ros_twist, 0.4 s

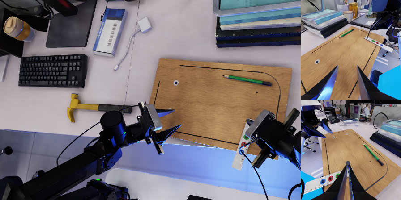R 264 -101 79, 49 79 -38, 85 -52 1, 4. L 260 119 72, 48 -75 -46, -85 -53 -1, 47. Camera 156 -177 830, 18 44 -88, 14 -90 -42

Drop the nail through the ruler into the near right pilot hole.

right_twist: {linear: {x: -0.004, y: -0.001, z: -0.005}, angular: {x: 0.00, y: 0.00, z: 0.00}}
right_gripper: {position: 0.000}
left_twist: {linear: {x: 0.000, y: 0.000, z: 0.000}, angular: {x: 0.00, y: 0.00, z: 0.00}}
left_gripper: {position: 0.046}
